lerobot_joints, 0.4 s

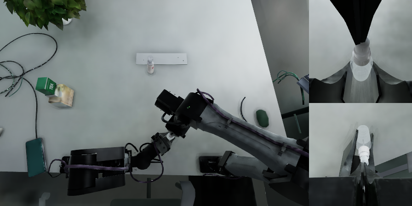R joints 53 88 68 -71 1 91, 131 -84 120, 1 -2 -100, -62 -79 1, 0. L joints -85 120 25 87 -32 -5, 124 -83 39, 61 -78 -12, -79 -61 1, 31. Camera 53 -6 729, 32 0 -95, 0 -100 0
{"right_j1.pos": 52.6, "right_j2.pos": 87.9, "right_j3.pos": 68.1, "right_j4.pos": -70.7, "right_j5.pos": 0.9, "right_j6.pos": 91.0, "right_grip.pos": 0, "left_j1.pos": -84.7, "left_j2.pos": 120.5, "left_j3.pos": 25.2, "left_j4.pos": 86.9, "left_j5.pos": -32.4, "left_j6.pos": -5.0, "left_grip.pos": 35}

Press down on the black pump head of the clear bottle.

{"right_j1.pos": 52.8, "right_j2.pos": 87.2, "right_j3.pos": 73.3, "right_j4.pos": -76.3, "right_j5.pos": 0.6, "right_j6.pos": 90.7, "right_grip.pos": 0, "left_j1.pos": -84.7, "left_j2.pos": 120.0, "left_j3.pos": 25.3, "left_j4.pos": 84.9, "left_j5.pos": -32.4, "left_j6.pos": -5.3, "left_grip.pos": 0}
